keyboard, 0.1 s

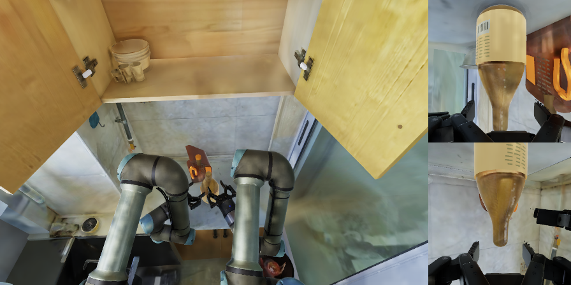R -21 892 543, -45 2 89, -89 0 -45, 68. L -109 944 561, 72 13 68, -69 0 72, 88. Camera 1123, -2 73 69, 100 3 0

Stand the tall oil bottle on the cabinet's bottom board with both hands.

R> f1 L> d1 f1
